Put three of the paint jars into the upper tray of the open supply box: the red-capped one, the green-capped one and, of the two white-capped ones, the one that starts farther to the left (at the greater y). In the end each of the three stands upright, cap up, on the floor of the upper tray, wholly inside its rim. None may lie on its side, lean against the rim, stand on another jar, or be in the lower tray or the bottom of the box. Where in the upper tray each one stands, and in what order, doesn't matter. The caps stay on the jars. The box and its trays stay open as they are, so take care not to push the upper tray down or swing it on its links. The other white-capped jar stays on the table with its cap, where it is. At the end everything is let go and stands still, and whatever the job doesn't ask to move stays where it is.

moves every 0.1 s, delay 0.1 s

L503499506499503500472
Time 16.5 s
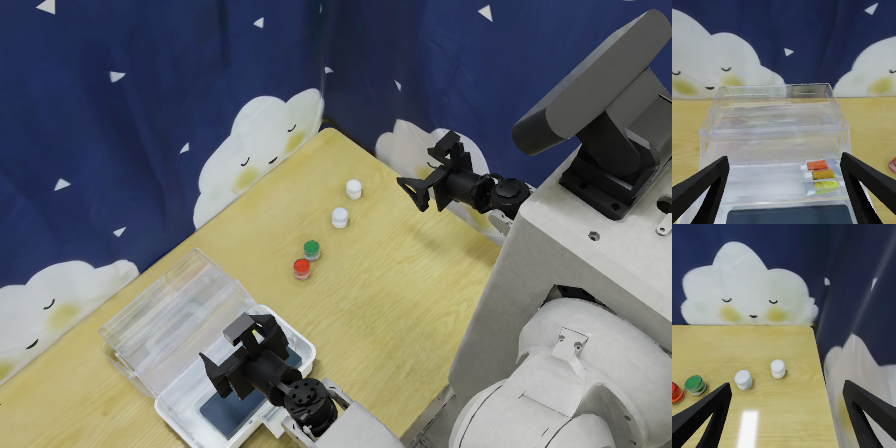C557 R539754451431535564568498574089e651746338 L456756364433536565570500572089e574746258

L506499511497505500472
L509498519494509500485
L510497525493512501500
L512498530491516501500
L513501532489519502500
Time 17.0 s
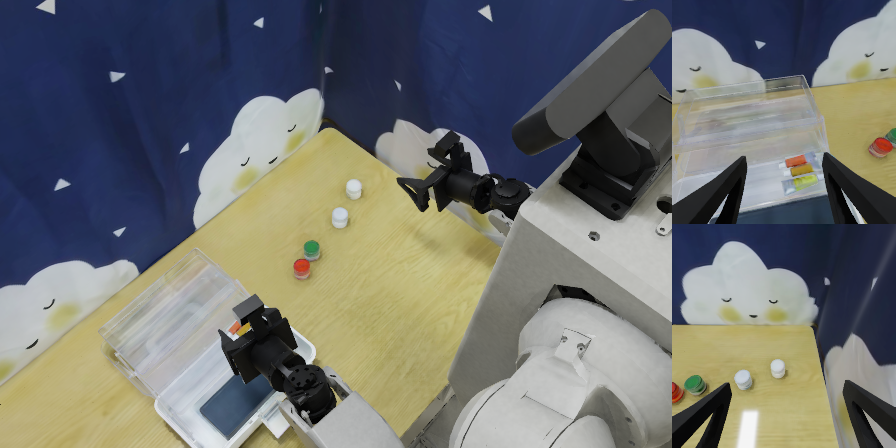C557 R539754451431535564568498574089e651746338 L462757372445543572580503560060e565747255

L512505533487523502500
L510509532485524502500
L508513531484525502500e414498497
L509513532485527503500e410493503
L507516531484528503500e407488510
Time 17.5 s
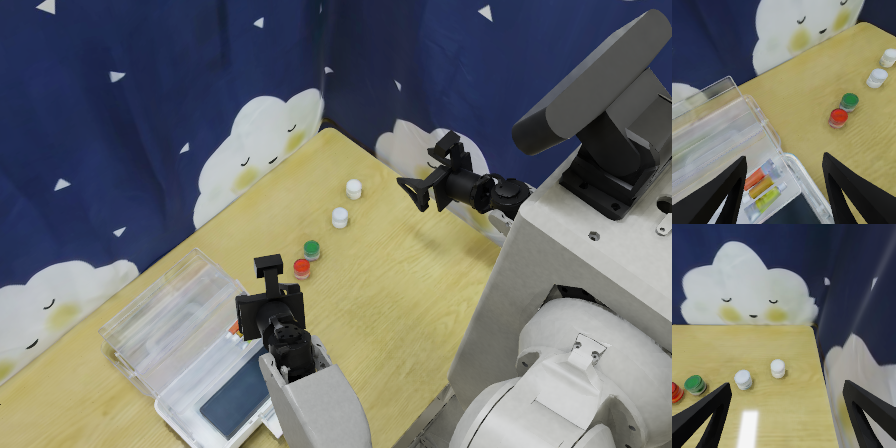C557 R539754451431535564568498574089e651746338 L471761388475559577597511522060e536748253

L506519530483529503500e406484518
L507522531482530503500e405479527
L508525533480533503500e404475538
L508530536478535503500e404471550
L509535538476539503500e405468563
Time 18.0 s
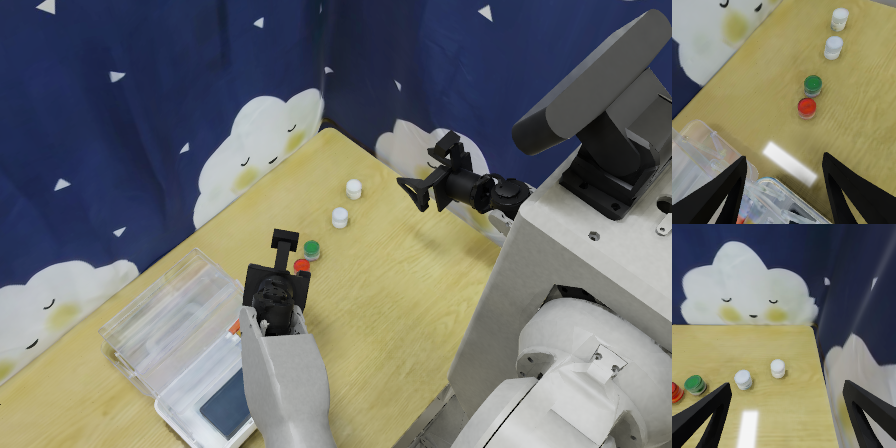C557 R539754451431535564568498574089e651746338 L478768399501572569598513485060e507744259

L510540540475541503500e410467574
L510545543474543503500e416465586
L509548542474542503500e426467591
L508551542474542504500e436468595
L505549537477536504500e450473588
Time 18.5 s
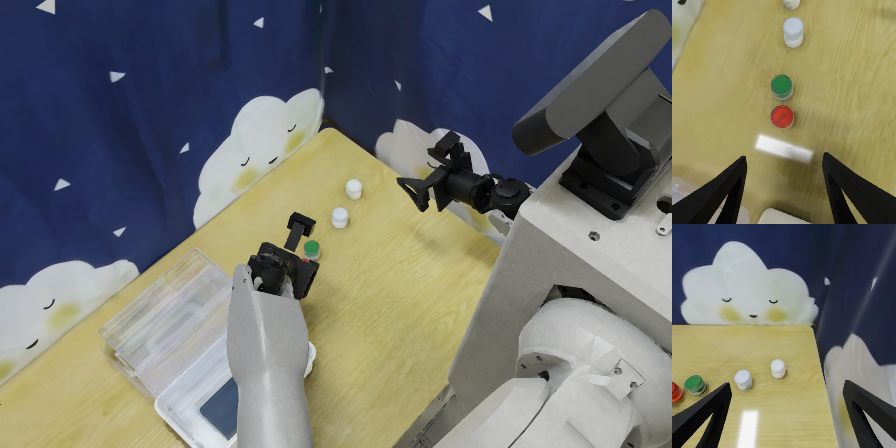C557 R539754451431535564568498574089e651746338 L484777408520582554589507456060e490740272

L502546533480530504500e462478579
L500535528485523504500e472482564
L497523521489517503500e480486548
L494511515494510503500e488491531
L493499512499503502500
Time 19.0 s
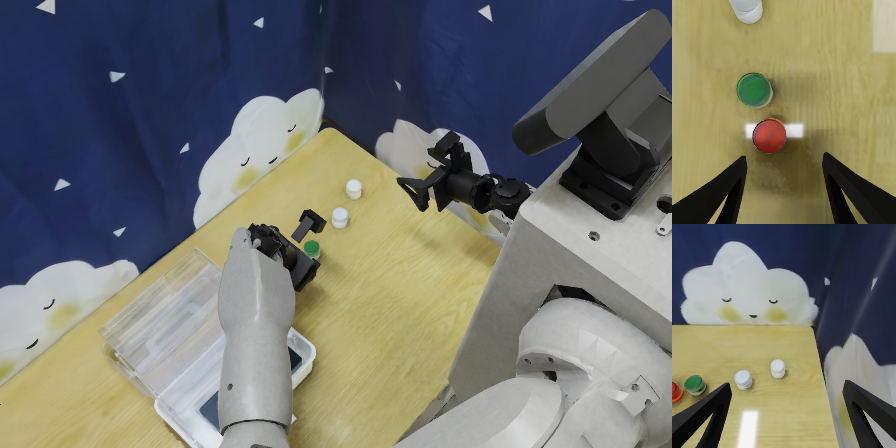C557 R539754451431535564568498574089e651746338 L485791415530590530573498432060e480734290

L499495507
L504500502
L504501501
L504501501
L502500501
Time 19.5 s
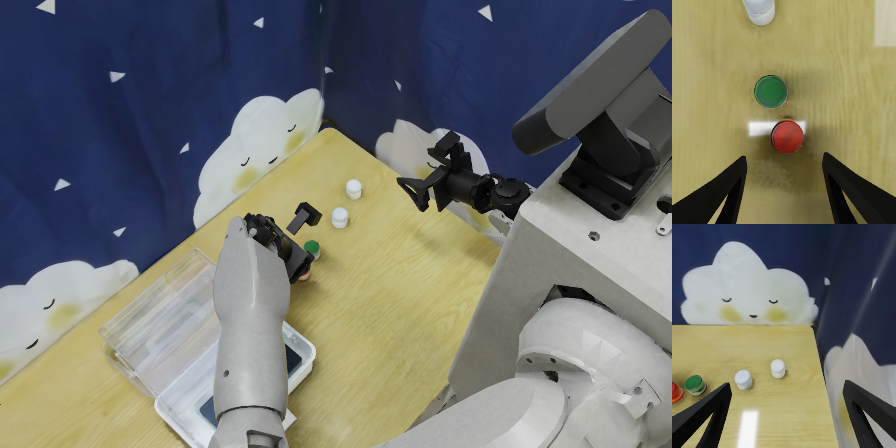C557 R539754451431535564568498574089e651746338 L483789418530591530573499431060e478733294

hold
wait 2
L504507503
L507514506
L510519507501500501500
L510522506
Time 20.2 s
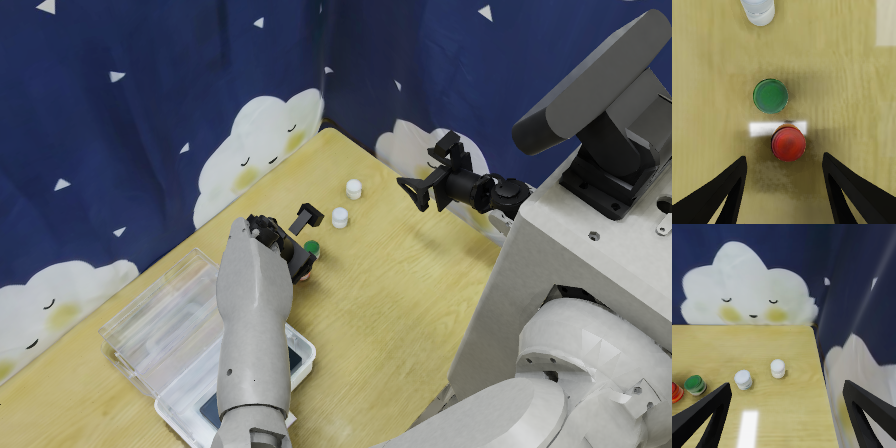C557 R539754451431535564568498574089e651746338 L485792419529591531573500431060e480734295

L508521504
L505518504
L503511503
L502507503
L501504502500499500460
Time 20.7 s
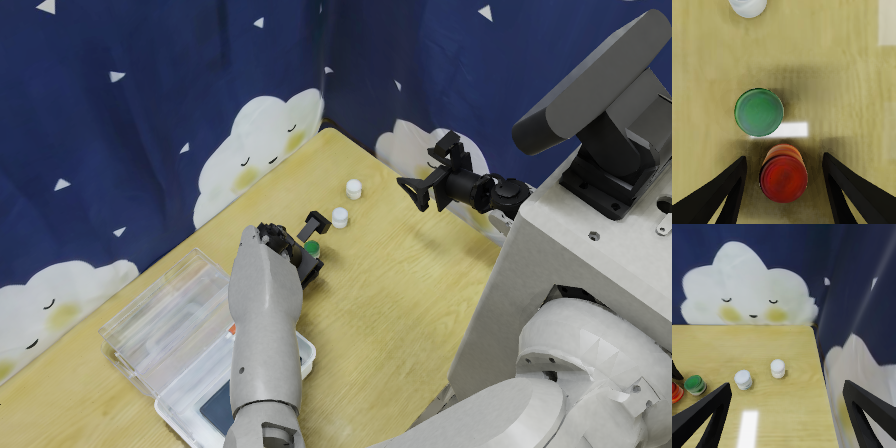C557 R539754451431535564568498574089e651746338 L488801421529591531572500431060e483737297

L500502501500499500460
L501501500500500500474
L500501500500500500488
L500501500500500500489
L500500500500500500489
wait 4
L500494500
L500487500
L499475500
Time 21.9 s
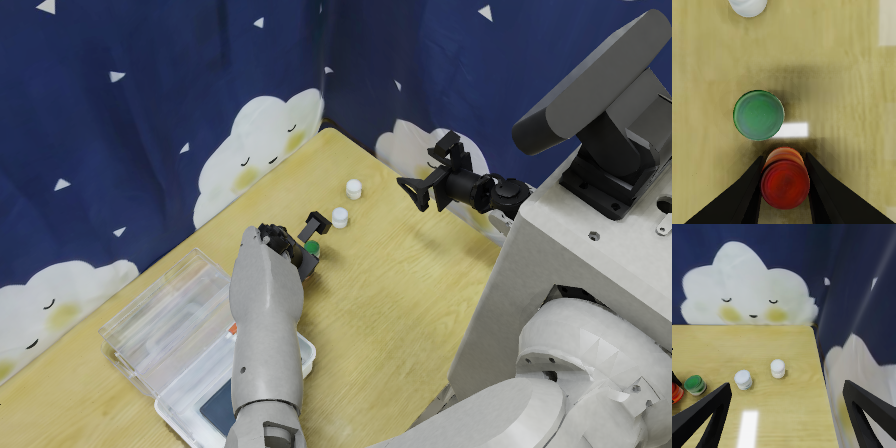C557 R539754451431535564568498574089e651746338 L488801421529591531573500431033e483737297

L499464501
L491452498500499500490
L484442497
L472439492501498501490
L463441487
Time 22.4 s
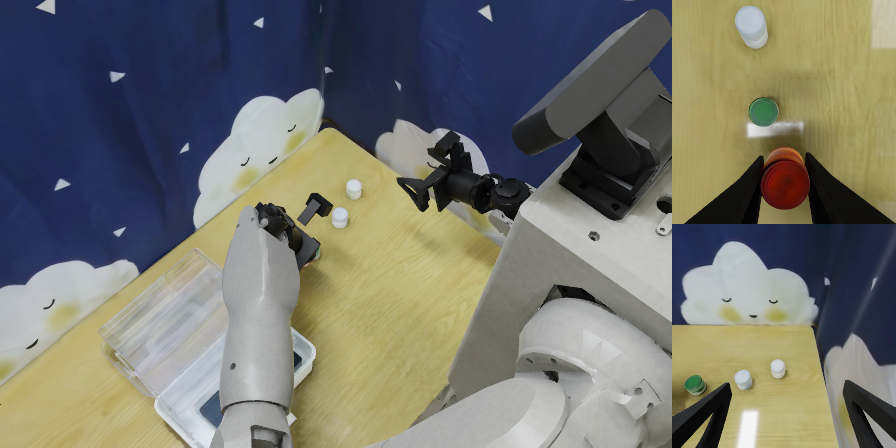C557 R539754451431535564568498574089e651746338 L488782420530591530573498431033e478732295

L451454479500497501490e476480481
L443465474500497501490e479481478
L440479472
L441491469499498501490
L444499471
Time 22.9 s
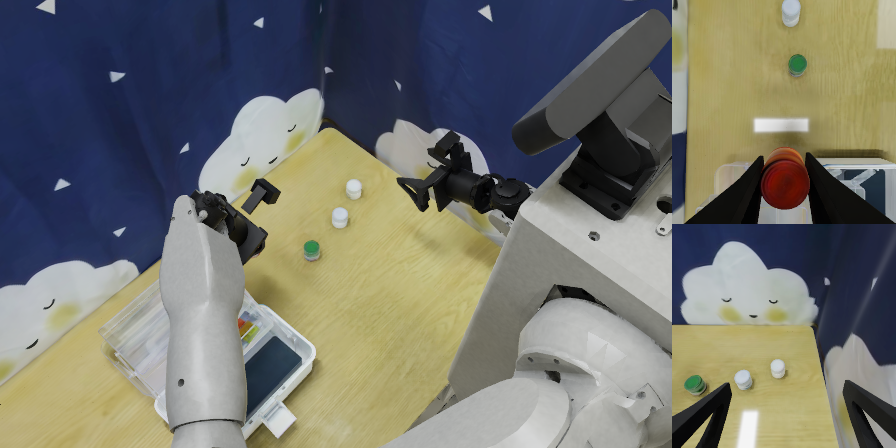C557 R539754451431535564568498574089e651746338 L463762410528590532575500433033e467723287

L447504473
L458512478
L467518483499499499490
L483521491
L494522497
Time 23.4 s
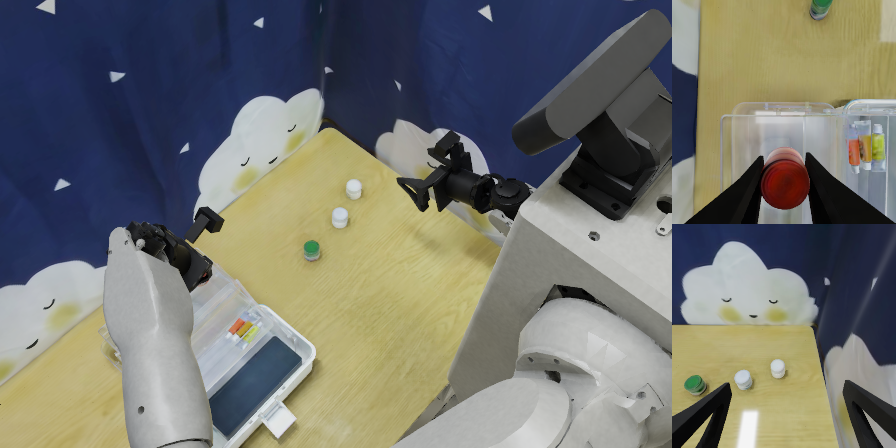C557 R539754451431535564568498574089e651746338 L441768399527591531576500435033e464719280

L501517500
L504512502
L502505502
hold
L500498501
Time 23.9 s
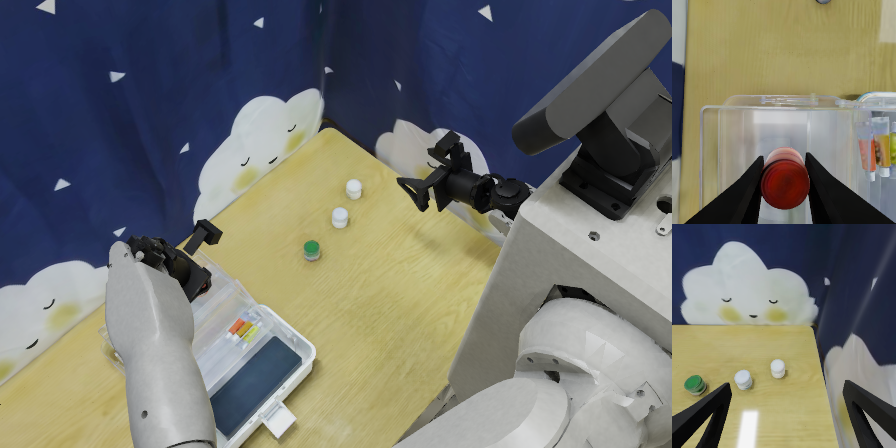C557 R539754451431535564568498574089e651746338 L441775398528591531576499435033e465721280

hold
hold
L500499500500499500521
L500499500500499500521
L500493500500500500515
L500486500
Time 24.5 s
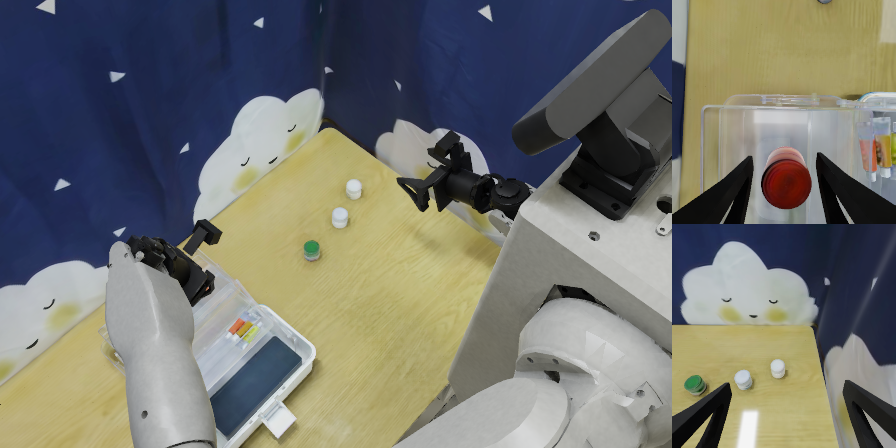C557 R539754451431535564568498574089e651746338 L441775398528591531576499435051e465721280

L512482507
L523480514
L538483522
L548488528501502500500
L559494535501503500510
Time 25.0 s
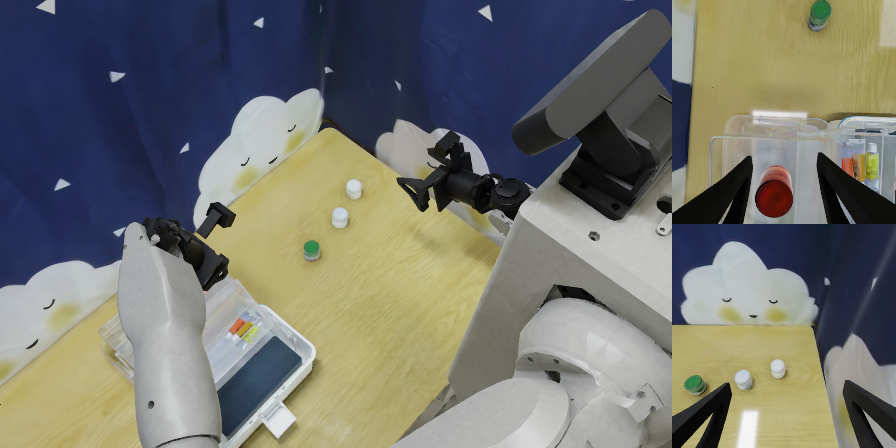C557 R539754451431535564568498574089e651746338 L450767403527591531577499436051e465721283

L563498537501503500510
L561507537501502500506
L559514537501502500500
L550526533
L543535528500502499500e533523527
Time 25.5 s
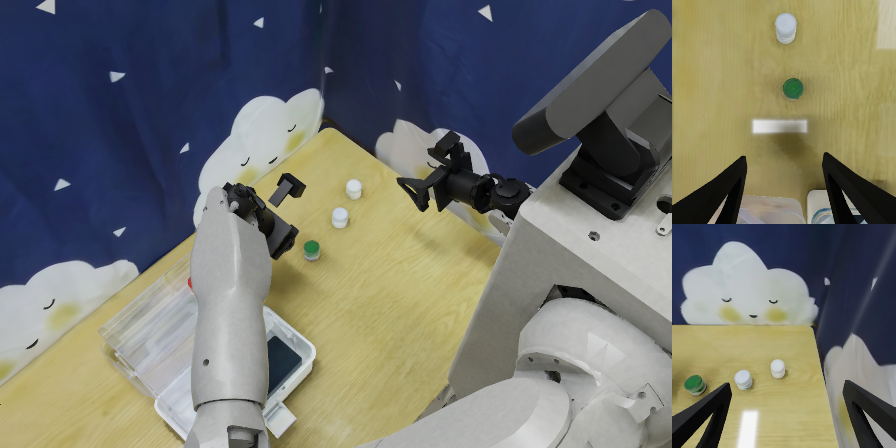C557 R539754451431535564568498574089e651746338 L479770421528591531574500433060e473729296

L527541518e531521519
L521542512
L513532507
L507524504
L502511503
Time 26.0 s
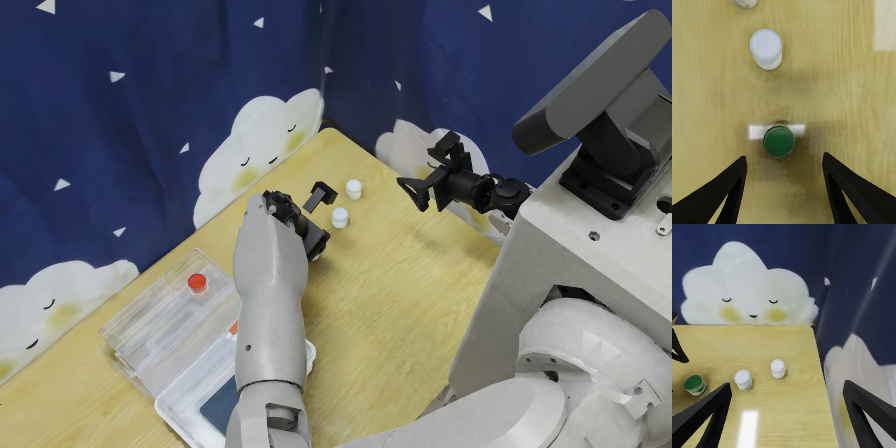C557 R539754451431535564568498574089e651746338 L491788429530591530573499432060e485736304

L500503502
hold
hold
hold
hold
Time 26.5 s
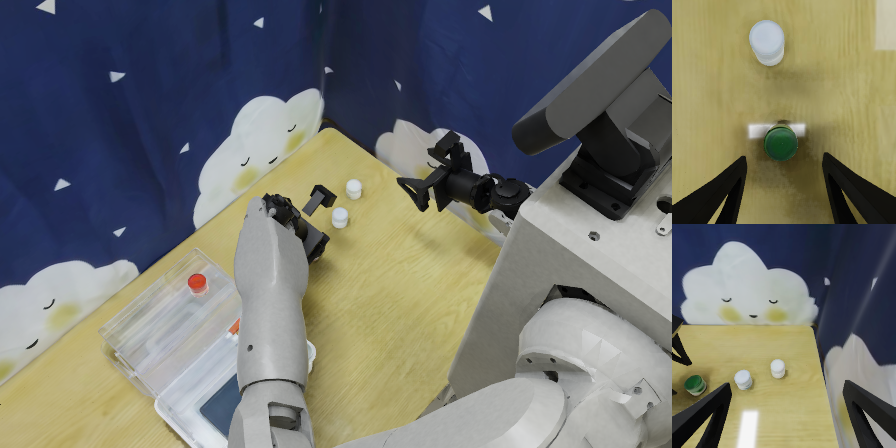C557 R539754451431535564568498574089e651746338 L490791429529591530573499432060e486737305

hold
L500507502501501500500
L500515504
L502520504
L503521504499501500500
L504519502
L504517502
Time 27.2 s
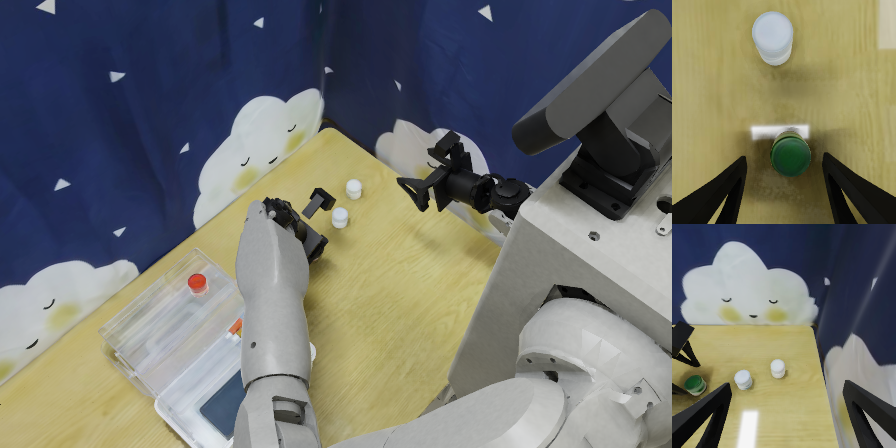C557 R539754451431535564568498574089e651746338 L490797431529591531572500431060e488738307

L503512502
L502509501
L502505500500500500460
L501503499500500500460
L501502499500500500474
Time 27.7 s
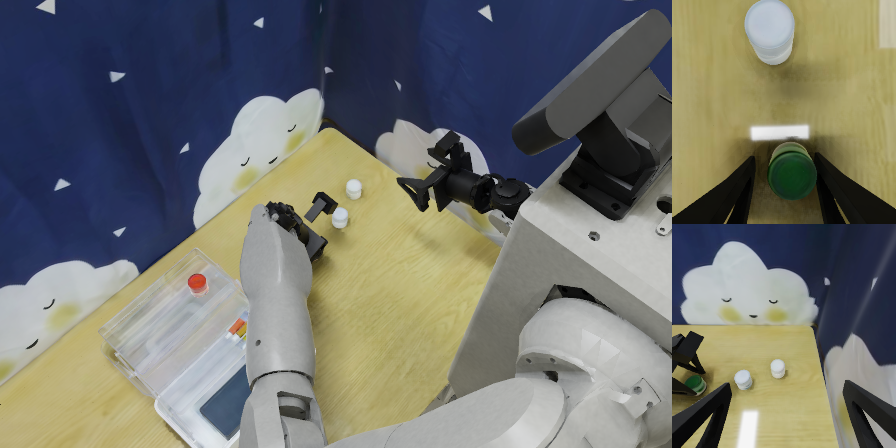C557 R539754451431535564568498574089e651746338 L491801432529591531572500431040e489739309

L501501499500500500489
L501501499500500500489
L501501499500500500489
L500502499
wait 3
L500495499
L500488499
L499477499
L497466500
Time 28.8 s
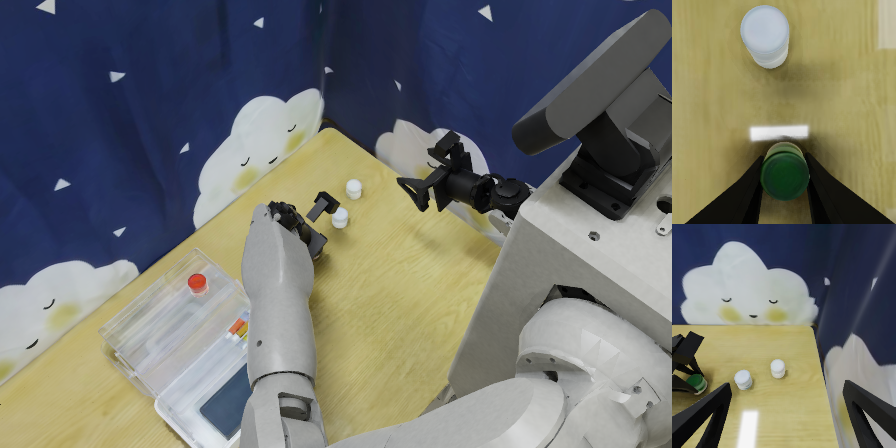C557 R539754451431535564568498574089e651746338 L492799432530590531572500431032e489738308

L487458495
L478450492
L466448483501498501490
L458451476
L453459470500498501490
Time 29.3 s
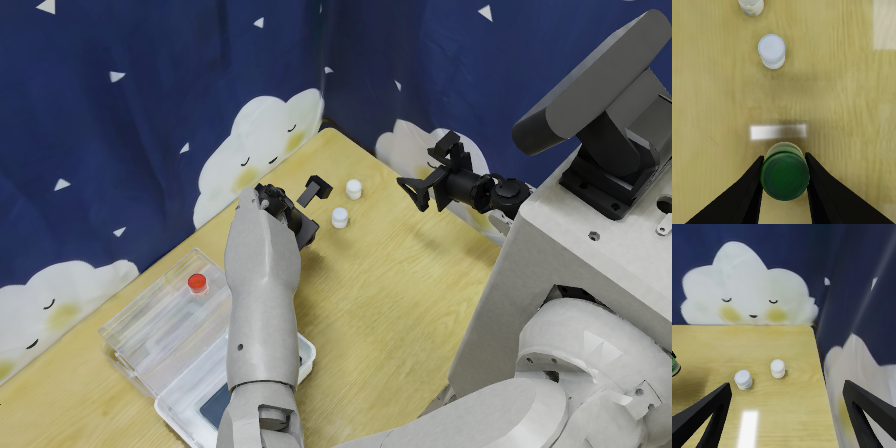C557 R539754451431535564568498574089e651746338 L486779427530590531572499431032e481734302

L450464467499498501490e477484472
L449468466499497500490e480485471
L450472466
L450478463
L448480462500499501490
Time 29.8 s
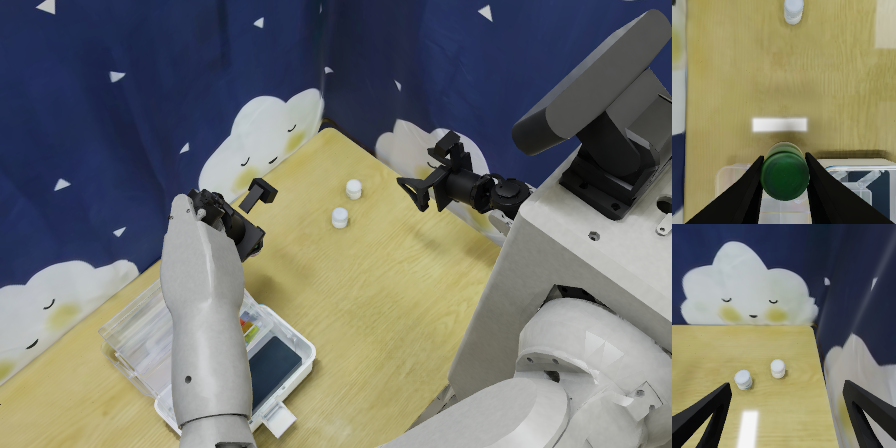C557 R539754451431535564568498574089e651746338 L463763411529590531574499433032e470726289

L446485462500498501490
L448490462
L455502465499498500490
L458511469
L474522479
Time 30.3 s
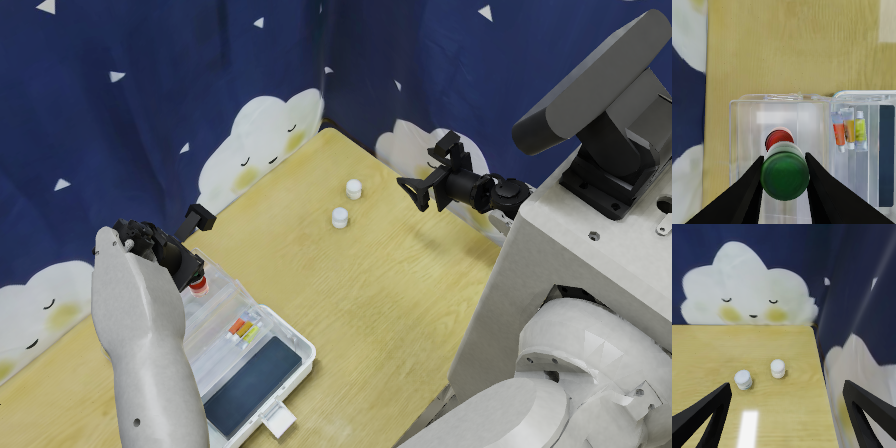C557 R539754451431535564568498574089e651746338 L439759393528591532575500434032e464719276

L485529488
L495527495
L501523500
L502515503
L501509503
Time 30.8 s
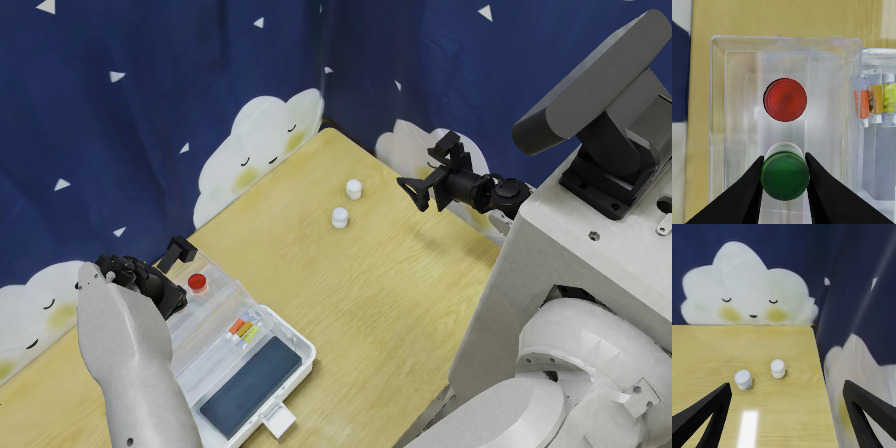C557 R539754451431535564568498574089e651746338 L433772387527591531576499435032e465720273

L501502503
L499498503
L499497502
L499497502
L499498502
L499497502
L499498502
L499498502
hold
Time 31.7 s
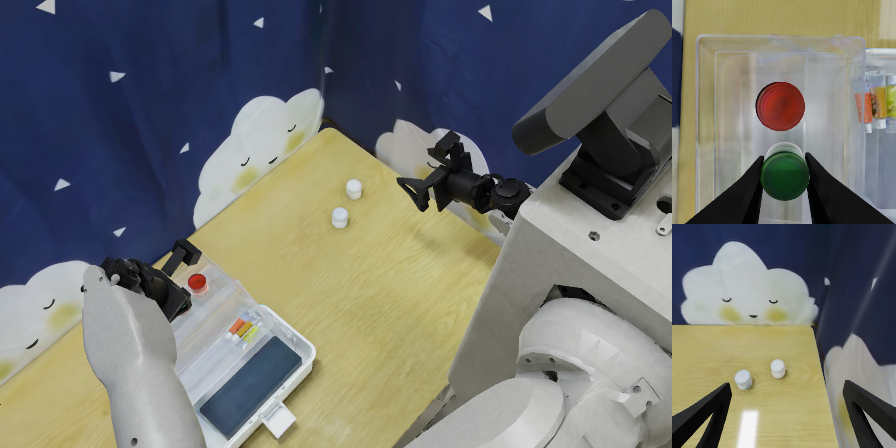C557 R539754451431535564568498574089e651746338 L434774388528591531576499435032e466721274

hold
hold
hold
L500500500500499499521
L500500500500499500521
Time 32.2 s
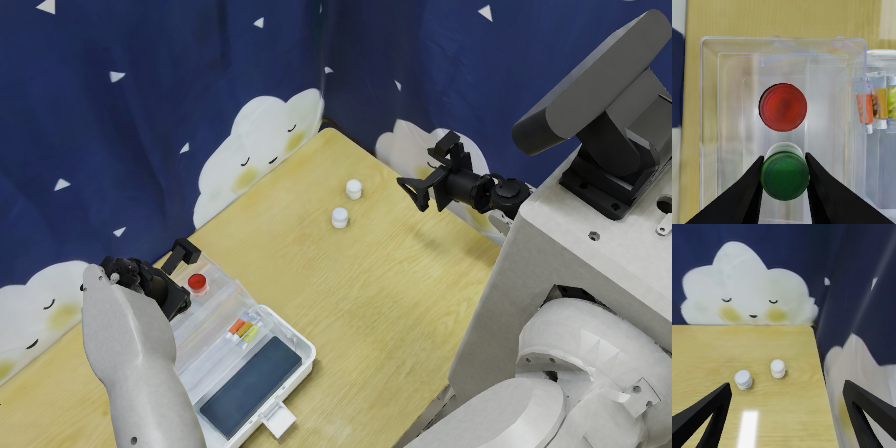C557 R539754451431535564568498574089e651746338 L434774388528591531576499435034e466721274

L500494500500500500515
L501488499
L503477502
L507468507
L520472519
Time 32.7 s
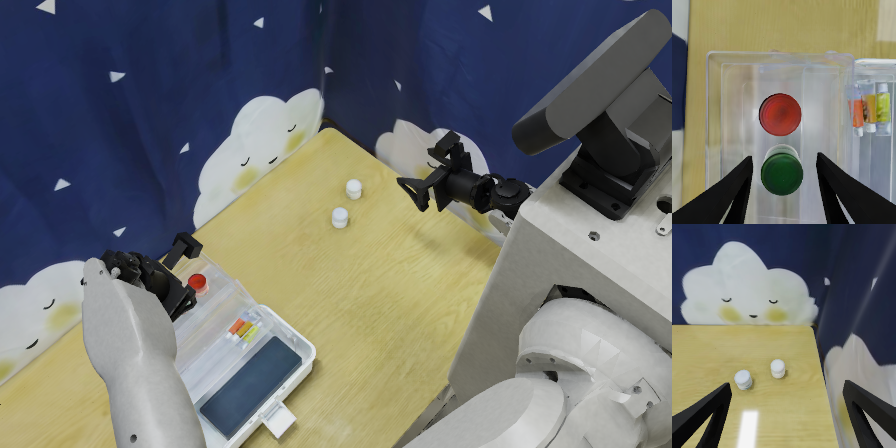C557 R539754451431535564568498574089e651746338 L435769389529591531576498435051e466721275

L532481529
L545494537500501500511
L554502545501503499511
L556509546501502499506
L552510545
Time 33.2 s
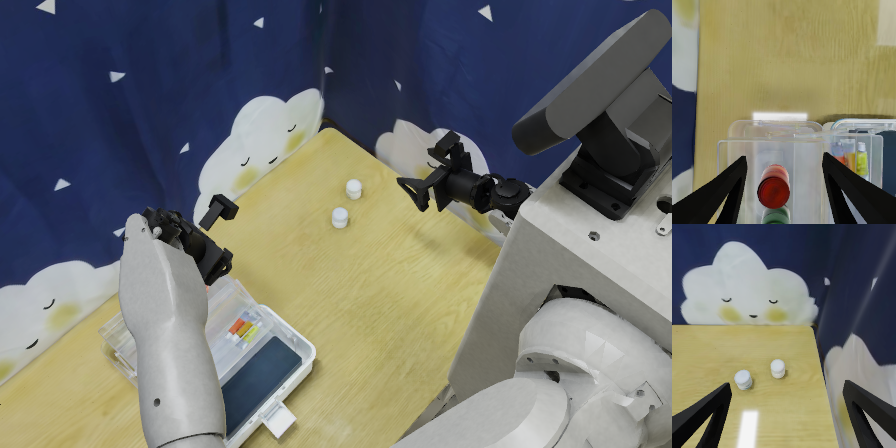C557 R539754451431535564568498574089e651746338 L452763405528591531576499435060e467723285

L551512544500502500500
L550512544
L549514544
L549517543
L550521542500501499500
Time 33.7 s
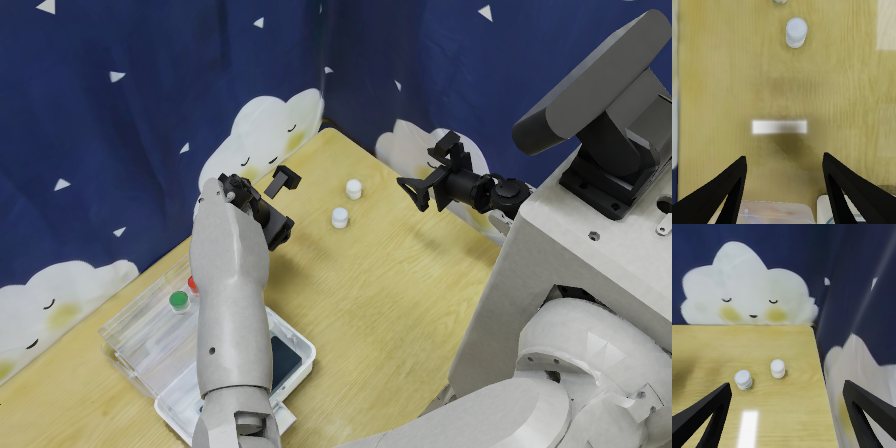C557 R539754451431535564568498574089e651746338 L476771426528591531574499433060e476730302

L550522542
L546522539501501499500
L543522536e536511535
L535522529e533510529
L531522524500501499500
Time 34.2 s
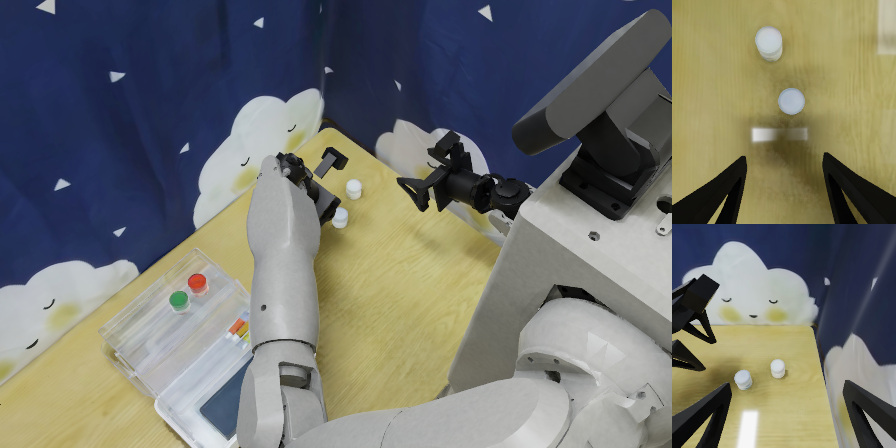C557 R539754451431535564568498574089e651746338 L497781445528591531574500432060e490735320

L522522514
L512520508
L503512502
L501505499
L500502499
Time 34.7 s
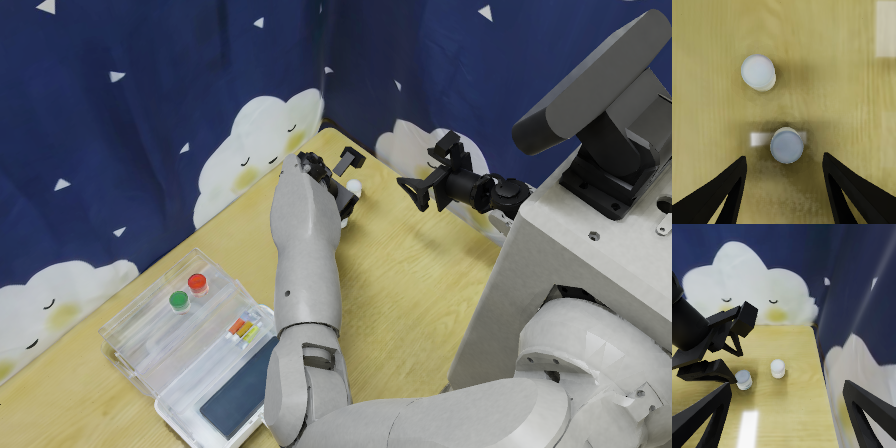C557 R539754451431535564568498574089e651746338 L505789451530590531573499432060e498737327

L499501499
hold
L499501499
hold
L501508499
L502516499
L503522500499501501500
L505523501
L507517503
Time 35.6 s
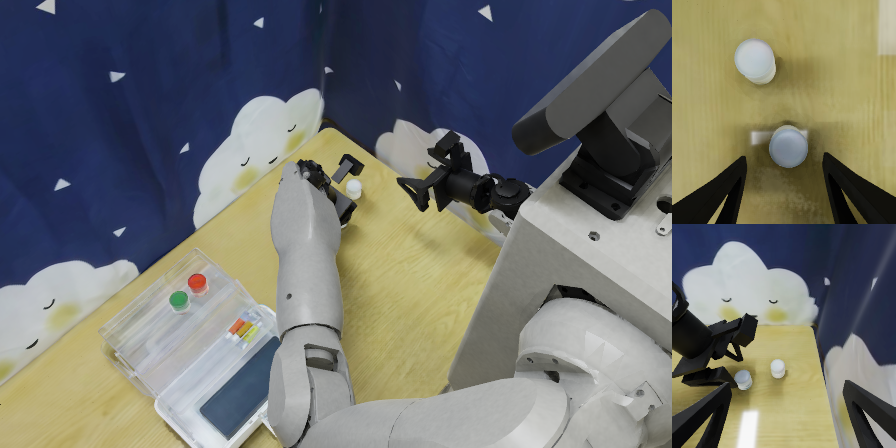C557 R539754451431535564568498574089e651746338 L504795451529591530573500432060e499738327

L507514504
L505511503
L504509501
L503504501500500500460
L503502501500500500460
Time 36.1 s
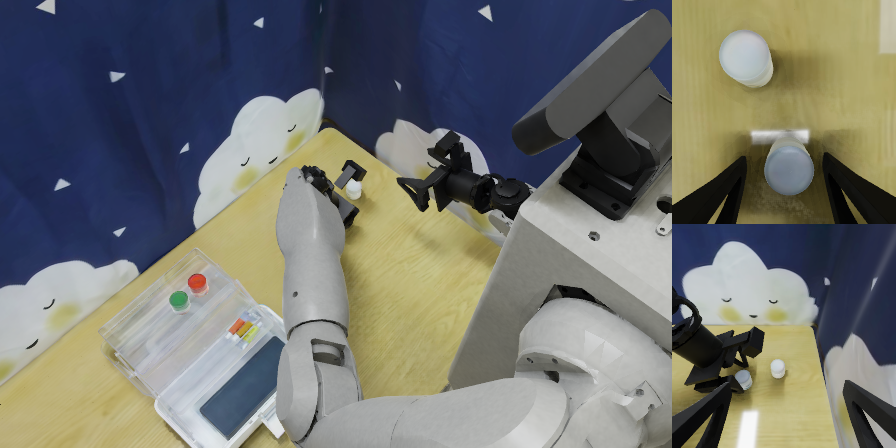C557 R539754451431535564568498574089e651746338 L505801452529591530573500431054e502738329

L502501500500500500474
L502500500500500500488
L502501500500500500489
L501501500500500500489
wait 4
L501494499
L501487499
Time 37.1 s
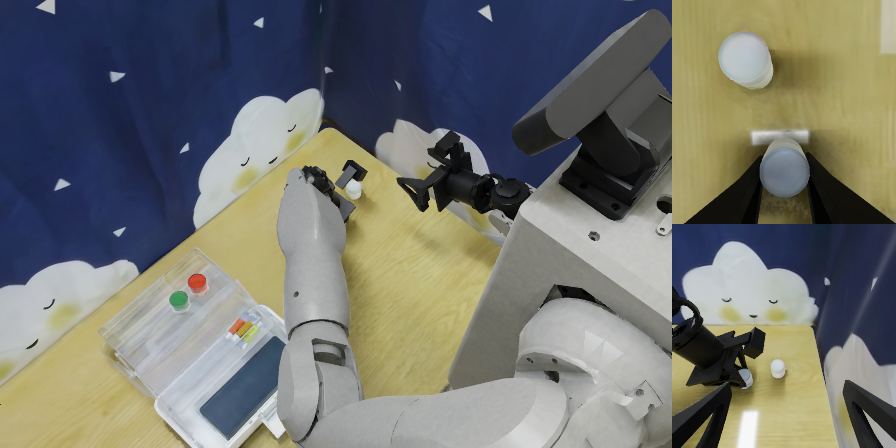C557 R539754451431535564568498574089e651746338 L506801452529591531573500432033e502738328

L497477497
L493467496
L477462486
L465458479
L453460469
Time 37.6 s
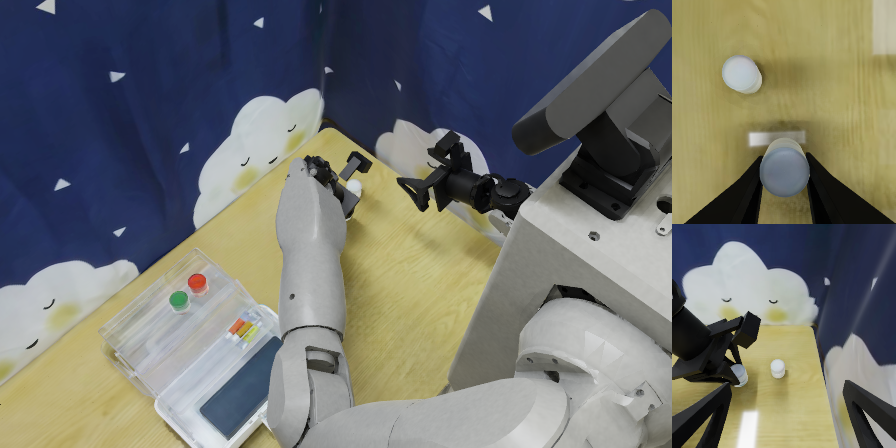C557 R539754451431535564568498574089e651746338 L506789448530591529572498430033e497738324

L448464463
L447469459500498500490e471494463
L447471458e475494463
L449474459500498501490
L451479456
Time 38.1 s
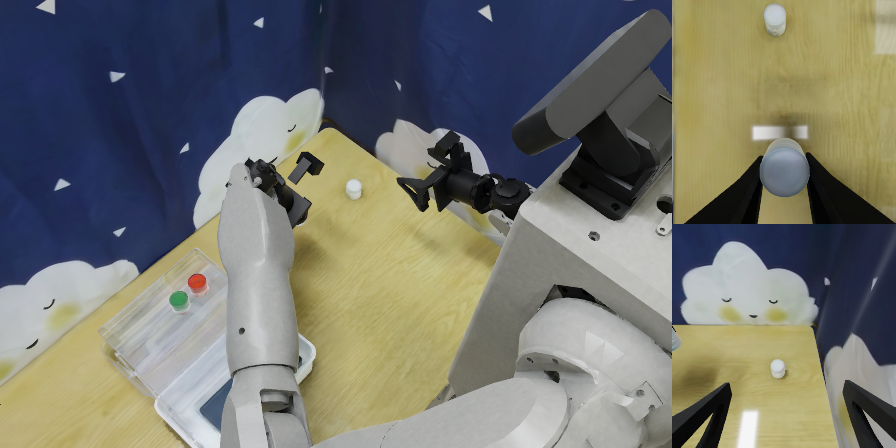C557 R539754451431535564568498574089e651746338 L482770432529590531574500432033e483734308

L450480455
L447480455500498500490
L446482455
L448483455
L449487454
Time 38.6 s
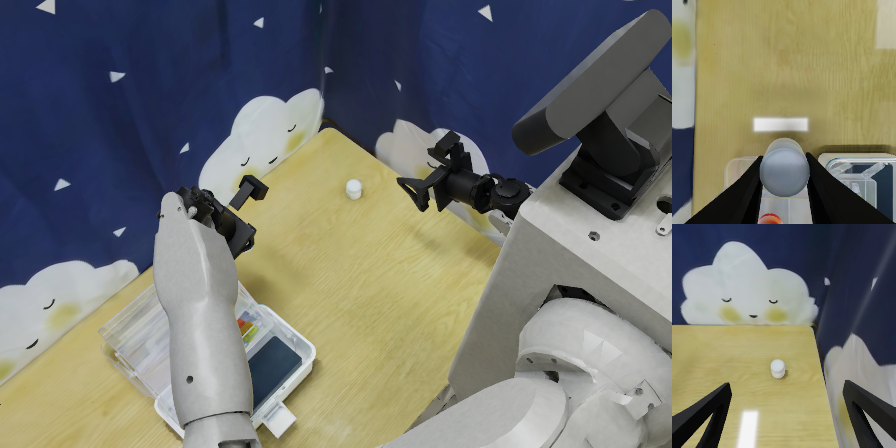C557 R539754451431535564568498574089e651746338 L459761411529590532575500433033e472728290

L449488454499499500490
L448492454e480475463
L448495454499498500490e481474463
L449504456
L453510461
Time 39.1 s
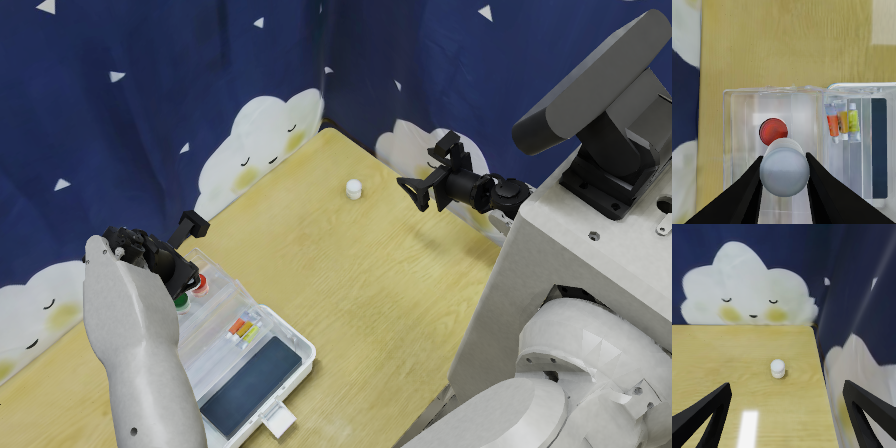C557 R539754451431535564568498574089e651746338 L437758389530590531575498433033e465719274

L470522475
L485532485
L498532494
L502527499
L500517501e501502500
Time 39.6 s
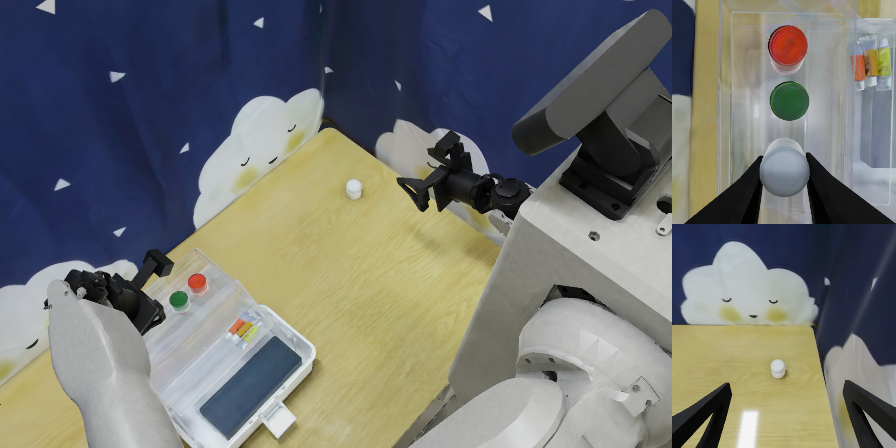C557 R539754451431535564568498574089e651746338 L425770379528591531576498435033e464718269

L499510501e500499500
L497500501
L497497501
L497497500
L497497500
L497498499
L497498499
L497498500
L498498500
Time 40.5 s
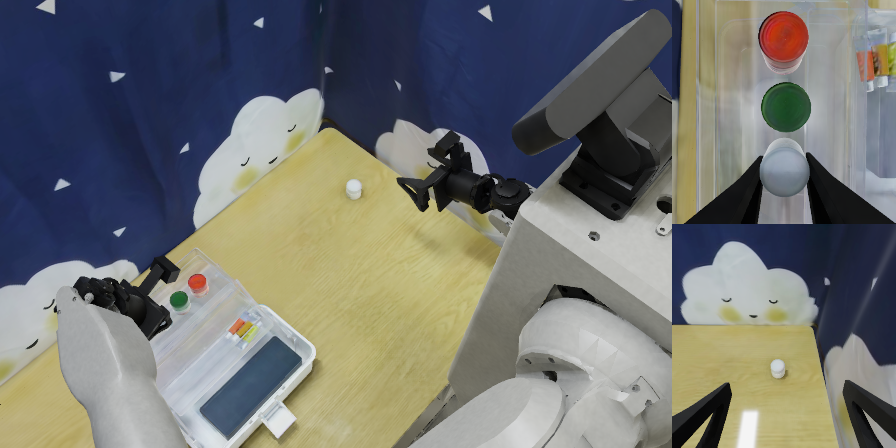C557 R539754451431535564568498574089e651746338 L426775379529591531575498434033e465719270

hold
hold
hold
L500499500501500500521
L500499500501500500521
L501495500500499500515
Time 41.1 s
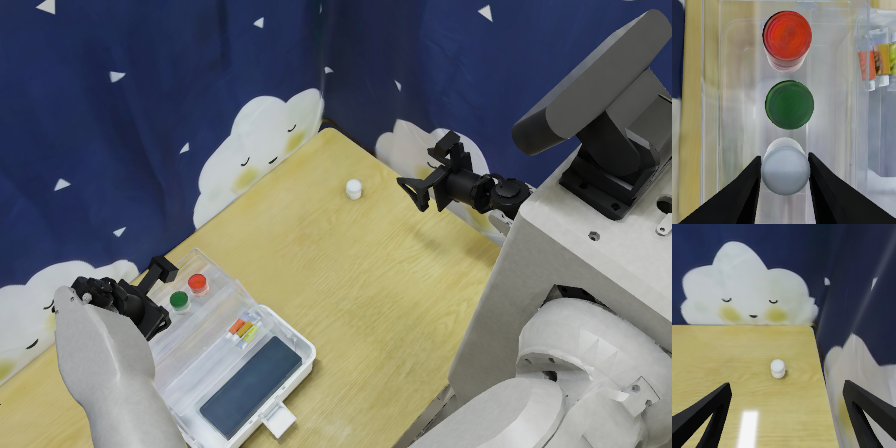C557 R539754451431535564568498574089e651746338 L425774380529590531576499435044e465719270

L501491500
L501481500
L501474500
L506467504502500503500
L512464508504500504500
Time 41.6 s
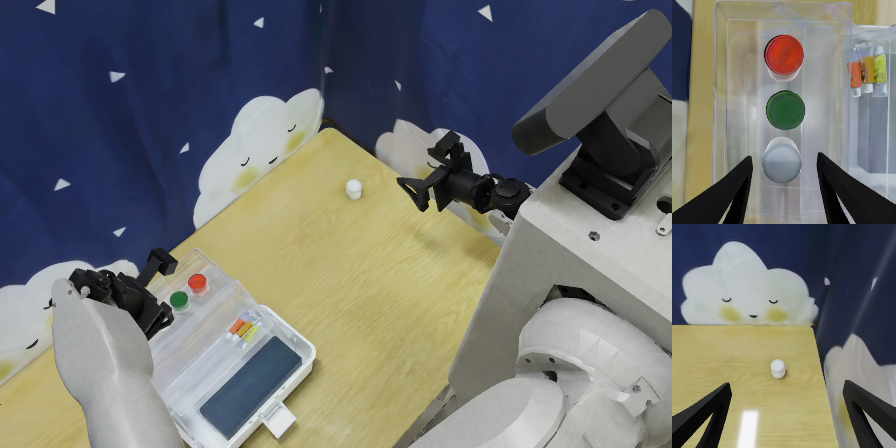C557 R539754451431535564568498574089e651746338 L426767380528591532576499435051e464717269

L520473510504501504500
L523483512503500503500
L521493509501500502500
L518498507501500501500
L508500503
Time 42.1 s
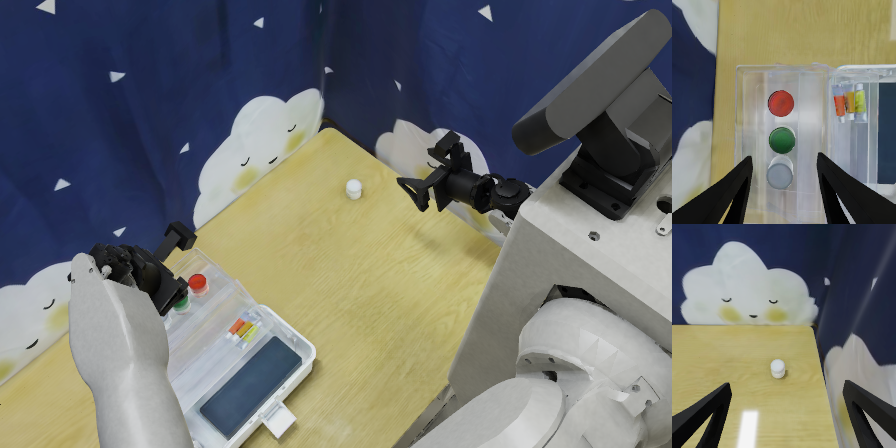C557 R539754451431535564568498574089e651746338 L434755386524590537576507435051e463716266

L503501500
hold
hold
hold
hold
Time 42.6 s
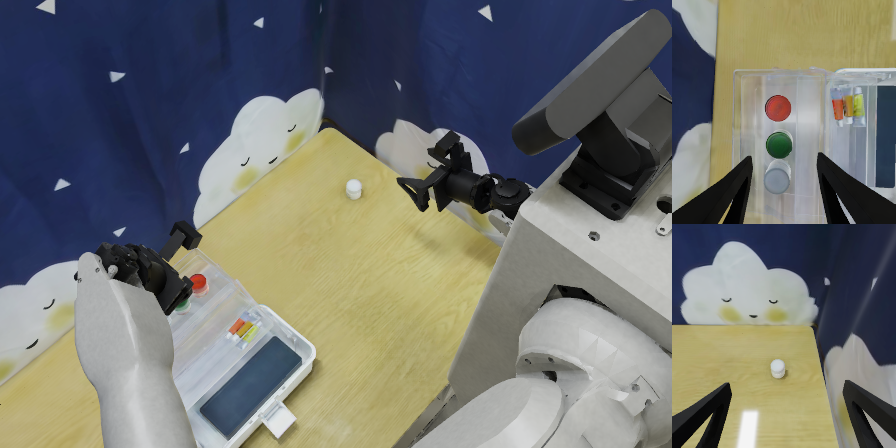C557 R539754451431535564568498574089e651746338 L436755386523590537576507435051e464716266

hold
hold
hold
hold
hold
